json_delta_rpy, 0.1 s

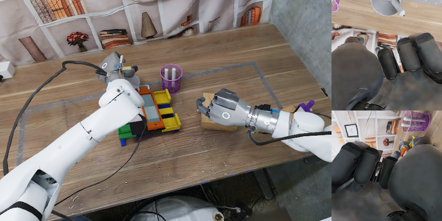R 471 -178 210, 87 -7 -49, -29 -88 -39, 34, tips -36 -147 228, -31 -188 228, -10 -145 131, 11 -149 125, 27 -153 115. L 697 43 211, 49 -47 -74, 74 67 7, 33, tips -30 143 236, -29 185 235, -4 146 139, 19 148 135, 33 153 123. Camera 48 86 875, 53 -15 -83, -27 -96 0

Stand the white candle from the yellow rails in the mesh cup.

{"right": {"grip": 0.38}, "left": {"position": {"x": -5.1, "y": 12.7, "z": 2.8}, "grip": 0.38}}
